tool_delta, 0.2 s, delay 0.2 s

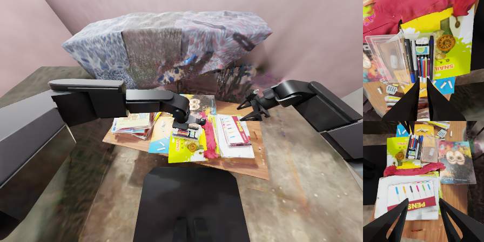R 266 405 276, -58 81 4, 7 0 100, 63. L -10 473 244, 3 100 0, -25 1 -97, 14. Base. Camera 572, -3 86 51, 100 4 0

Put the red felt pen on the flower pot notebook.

R500500500500500500499 L492505525498499499501 B500500500
